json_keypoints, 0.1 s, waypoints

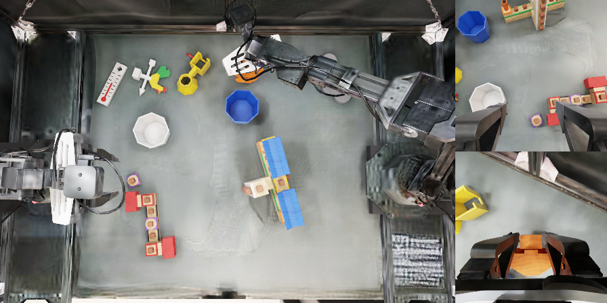R 321 -41 55, 32 17 -93, 42 -91 -2, 32. L 1 228 262, 2 -54 -84, -100 1 -3, 54. Camera -8 10 864, 10 -1 -100, 1 -100 1
{"right": {"points": [282.2, -61.7, 166.9, 309.5, -17.7, 55.5, 331.7, -65.1, 54.5]}, "left": {"points": [-1.7, 292.2, 362.6, -36.1, 228.0, 260.3, 38.2, 227.4, 262.7]}}

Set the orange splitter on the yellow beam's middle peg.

{"right": {"points": [266.9, -39.7, 243.8, 303.8, 16.7, 142.6, 320.4, -18.0, 136.8]}, "left": {"points": [-4.1, 247.8, 359.6, -21.5, 197.3, 245.7, 51.6, 190.9, 262.2]}}
